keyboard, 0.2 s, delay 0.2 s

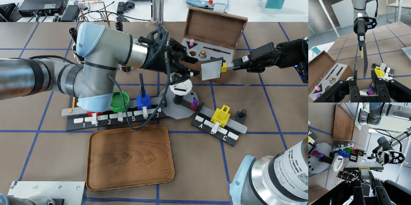R 247 421 404, -96 27 -2, -26 -93 -25, 21. L 117 421 396, 86 48 18, 6 25 -97, 37. Camera 702, -1 84 54, 100 1 0

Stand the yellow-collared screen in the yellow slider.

R> x20 L> d15 f8 w3 k1 x1
